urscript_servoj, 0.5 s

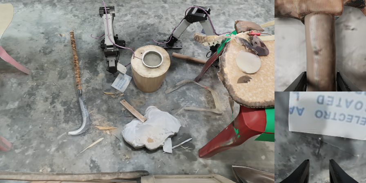R joints 6 97 61 -55 0 -64, 281 -201 67, -1 -1 -100, 94 -33 -1, 24. L joints 61 108 57 -16 -5 -9, 184 586 22, 12 40 -91, 94 -34 -2, 36. Camera 1056 -48 1297, -45 1 -89, 0 100 1
servoj([0.1025, 1.6911, 1.0672, -0.9574, 0.0059, -1.1239]) # right
rq_move(186) # right
servoj([1.0567, 1.8833, 1.0020, -0.2735, -0.0871, -0.1488]) # left
rq_move(152) # left

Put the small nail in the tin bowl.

servoj([0.1032, 1.6920, 1.0727, -0.9674, 0.0028, -1.1232]) # right
rq_move(188) # right
servoj([1.0515, 1.7375, 0.9749, -0.3757, -0.0954, -0.1615]) # left
rq_move(76) # left
